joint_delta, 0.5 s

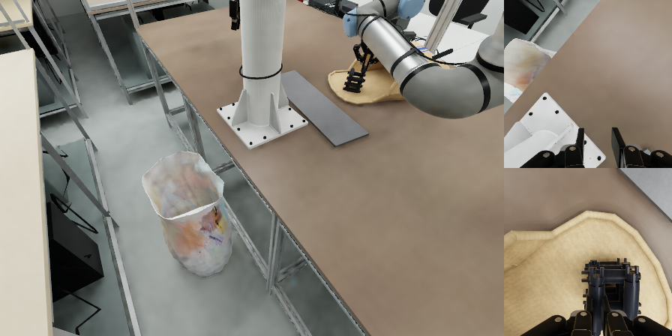R joints 33 -45 93 -98 109 -148, 437 -71 108, 0 0 -100, -57 82 0, 11. L joints 9 -89 -156 -75 -95 131, 21 254 258, -26 -5 -96, 71 66 -23, 33. Camera -474 -682 634, 34 57 -75, 85 -52 -2

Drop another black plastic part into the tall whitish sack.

R508507524470505493489
